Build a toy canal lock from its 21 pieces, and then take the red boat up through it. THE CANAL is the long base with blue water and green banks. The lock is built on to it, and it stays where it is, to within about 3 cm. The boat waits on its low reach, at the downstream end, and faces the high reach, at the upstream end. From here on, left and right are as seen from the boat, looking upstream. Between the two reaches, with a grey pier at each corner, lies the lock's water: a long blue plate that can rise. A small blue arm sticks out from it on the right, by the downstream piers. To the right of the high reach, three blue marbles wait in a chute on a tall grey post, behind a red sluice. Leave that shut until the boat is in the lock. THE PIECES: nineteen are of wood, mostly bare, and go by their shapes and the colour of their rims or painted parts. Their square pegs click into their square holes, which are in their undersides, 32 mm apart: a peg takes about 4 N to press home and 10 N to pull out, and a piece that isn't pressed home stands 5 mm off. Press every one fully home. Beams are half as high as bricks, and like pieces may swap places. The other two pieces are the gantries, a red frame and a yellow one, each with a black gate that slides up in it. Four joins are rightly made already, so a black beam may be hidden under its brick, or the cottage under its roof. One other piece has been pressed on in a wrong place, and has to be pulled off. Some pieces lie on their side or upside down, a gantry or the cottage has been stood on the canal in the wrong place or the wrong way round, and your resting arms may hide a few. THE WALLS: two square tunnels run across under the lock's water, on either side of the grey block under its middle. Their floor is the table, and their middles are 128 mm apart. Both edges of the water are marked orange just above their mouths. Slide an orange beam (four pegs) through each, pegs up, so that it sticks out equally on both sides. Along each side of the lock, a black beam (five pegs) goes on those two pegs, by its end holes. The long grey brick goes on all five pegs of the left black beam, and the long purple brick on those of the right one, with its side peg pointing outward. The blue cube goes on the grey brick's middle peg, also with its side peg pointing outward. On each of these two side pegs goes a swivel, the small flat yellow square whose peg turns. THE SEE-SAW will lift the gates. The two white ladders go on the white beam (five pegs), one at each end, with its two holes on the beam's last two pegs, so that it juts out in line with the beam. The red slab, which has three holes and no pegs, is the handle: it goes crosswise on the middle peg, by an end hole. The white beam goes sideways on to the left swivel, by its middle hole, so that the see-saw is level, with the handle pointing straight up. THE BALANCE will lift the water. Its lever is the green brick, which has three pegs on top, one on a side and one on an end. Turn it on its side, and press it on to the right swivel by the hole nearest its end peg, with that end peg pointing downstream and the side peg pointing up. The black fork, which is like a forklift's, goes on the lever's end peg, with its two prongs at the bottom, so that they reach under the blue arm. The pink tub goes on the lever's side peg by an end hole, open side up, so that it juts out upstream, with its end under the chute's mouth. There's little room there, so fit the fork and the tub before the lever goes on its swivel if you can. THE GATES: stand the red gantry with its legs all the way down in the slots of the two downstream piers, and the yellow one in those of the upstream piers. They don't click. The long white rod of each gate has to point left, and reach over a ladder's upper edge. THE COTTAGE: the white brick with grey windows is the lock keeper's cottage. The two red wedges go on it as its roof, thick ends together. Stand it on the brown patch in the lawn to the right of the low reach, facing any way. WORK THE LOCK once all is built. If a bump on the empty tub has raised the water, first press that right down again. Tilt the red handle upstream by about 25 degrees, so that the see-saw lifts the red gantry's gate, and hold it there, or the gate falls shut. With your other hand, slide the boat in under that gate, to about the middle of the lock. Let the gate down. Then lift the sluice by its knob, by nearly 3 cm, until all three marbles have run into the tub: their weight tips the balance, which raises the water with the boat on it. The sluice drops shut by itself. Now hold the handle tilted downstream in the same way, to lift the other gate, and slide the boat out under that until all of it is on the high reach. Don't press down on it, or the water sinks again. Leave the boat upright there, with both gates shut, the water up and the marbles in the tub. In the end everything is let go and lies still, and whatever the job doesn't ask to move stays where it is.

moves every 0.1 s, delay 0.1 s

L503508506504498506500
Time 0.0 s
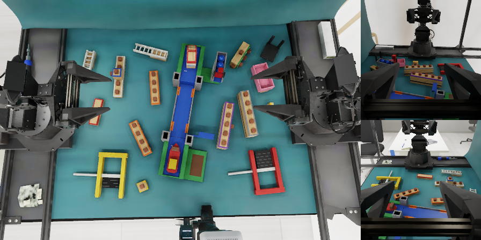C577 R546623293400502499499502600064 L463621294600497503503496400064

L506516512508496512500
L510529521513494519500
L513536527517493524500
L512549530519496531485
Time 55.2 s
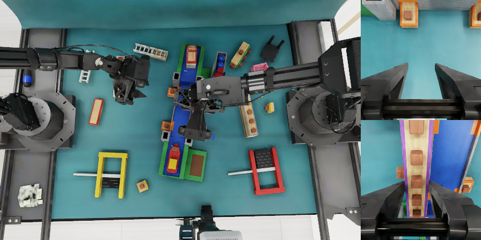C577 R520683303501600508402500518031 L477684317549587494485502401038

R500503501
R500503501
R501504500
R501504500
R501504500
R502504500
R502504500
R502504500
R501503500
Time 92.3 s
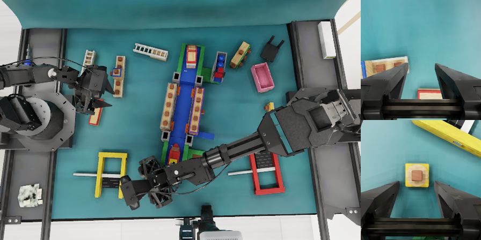C577 R476699238455587481462501593049 L448683309549587494485502401038

R497497499
R498498499
R498498500
R499498500
R499498500
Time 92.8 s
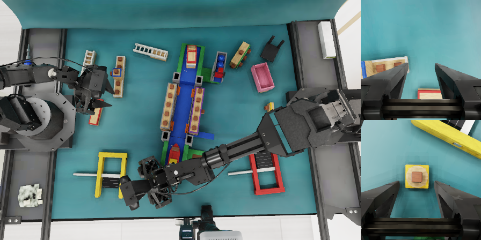C577 R475699238454587481463501593049 L448683309549587494485502401037

hold
R499499500500501500467
R499498500500501500467
R500500500500500500479
R501500500500500500487
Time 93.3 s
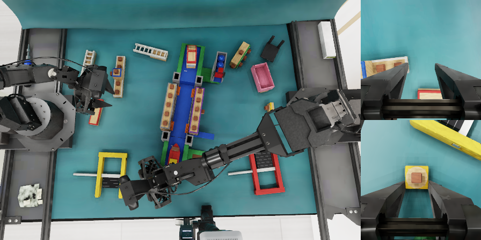C577 R475698238454587481463501593030 L448683309549587494485502401037

R500500500500500500487
R501501500500500500487
R501501500
R500500500
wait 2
R501489500
R500476500
R505458502
R509440503
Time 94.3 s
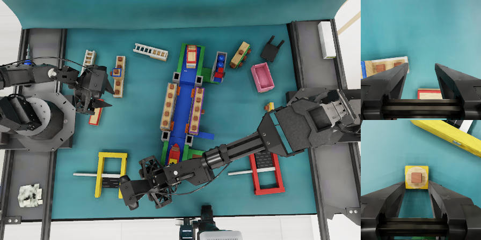C577 R477696238457588482463501593030 L448683309549587494485502401037

R520425507496503503490
R532424510494507502490
R535438509484519501490
R535455507476529499490
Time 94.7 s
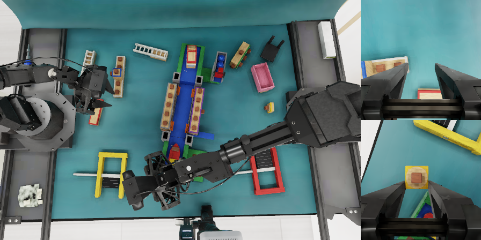C577 R486674240453586479473509596030 L448683309549587494485502401037

R531472506471534498490
R526480507470536497490
R523486509470536496490
R523489510470536496490
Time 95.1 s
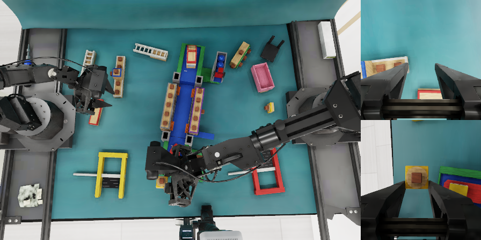C577 R495667241447579471516544589030 L448683309549587494485502401037

R523490513470536496490
R524493514471535495490
R524495518471535495490
R524496520471536495490
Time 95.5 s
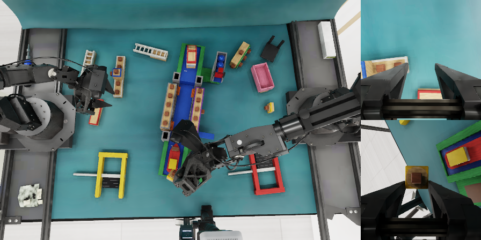C577 R504664247437571469556570544030 L448683309549587494485502401037

R524497522471536496490
R525499522471534497490
R527502525471534497490
R528504528471535496490
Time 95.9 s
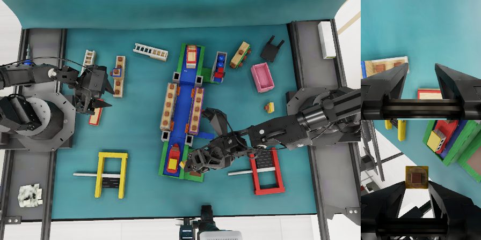C577 R512663255427563474567573488030 L448683309549587494485502401037

R531506533470536495490
R533508536469536495490
R535510539470535497490
R535513541472534498490
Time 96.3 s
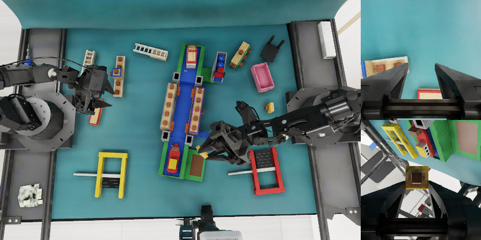C577 R522663266421558483555556438030 L448683309549587494485502401037

R537515542473534499490
R539517543473535500490
R540518546473536501490
R540520548473536502490
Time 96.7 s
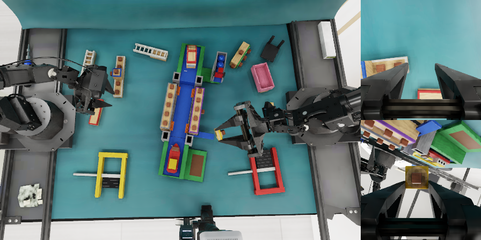C577 R535667281415553498519526405030 L448683309549587494485502401037

R525523547478533503490
R509527547482531504490
R489531533491519501490
R476532519498507499490
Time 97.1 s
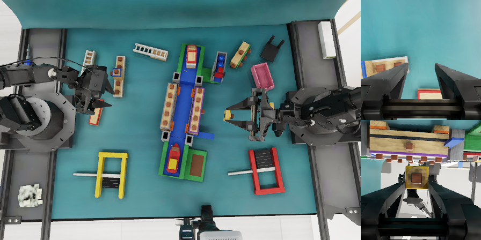C577 R538674297414548517480500402030 L448683309549587494485502401037

R473531509500500497490
R474529505500498497490
R482526503499498497490
R487524502499498497490
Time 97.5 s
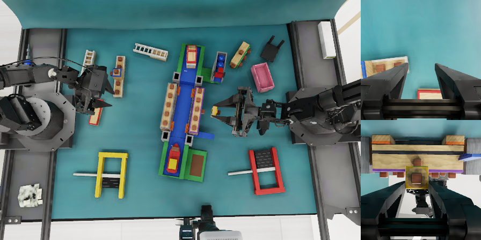C577 R530681299414549516481498402030 L448683309549587494485502401037

R494518501500499497490
R499512501
R501508500
R502509500
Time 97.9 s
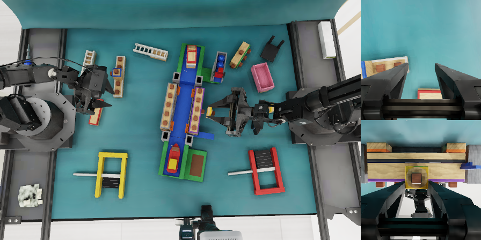C577 R528683299414549515481498402030 L448683309549587494485502401037

R502508500
R502508500
R502506501
R501504500
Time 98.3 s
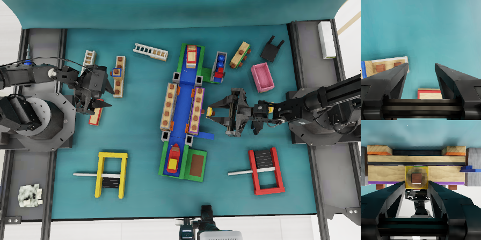C577 R529684299415550515482499402030 L448683309549587494485502401037

R501502501
hold
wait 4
R497499501
R494499502499500498490
